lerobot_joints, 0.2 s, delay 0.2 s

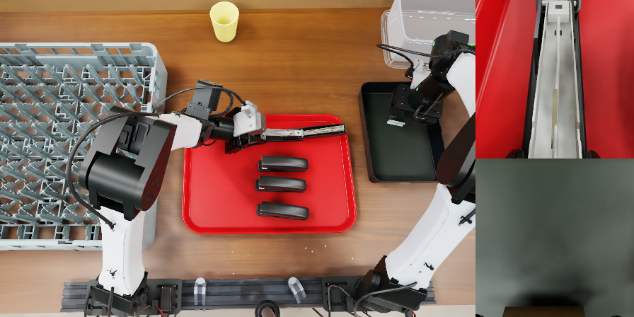R joints -20 129 98 -58 1 -4, 409 -389 35, 2 0 -100, -28 -96 -1, 55. L joints -19 129 66 5 54 55, 371 -34 16, 2 -87 -49, -100 -2 0, 29. Camera 64 30 785, 31 0 -95, -2 -100 0
{"right_j1.pos": -19.5, "right_j2.pos": 129.2, "right_j3.pos": 98.5, "right_j4.pos": -58.0, "right_j5.pos": 0.7, "right_j6.pos": -3.6, "right_grip.pos": 59, "left_j1.pos": -18.8, "left_j2.pos": 129.3, "left_j3.pos": 66.5, "left_j4.pos": 5.2, "left_j5.pos": 54.0, "left_j6.pos": 54.5, "left_grip.pos": 31}

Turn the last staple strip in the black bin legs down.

{"right_j1.pos": -19.5, "right_j2.pos": 130.6, "right_j3.pos": 97.5, "right_j4.pos": -58.3, "right_j5.pos": 0.5, "right_j6.pos": -3.5, "right_grip.pos": 59, "left_j1.pos": -19.3, "left_j2.pos": 129.1, "left_j3.pos": 65.3, "left_j4.pos": 6.4, "left_j5.pos": 54.3, "left_j6.pos": 53.8, "left_grip.pos": 0}
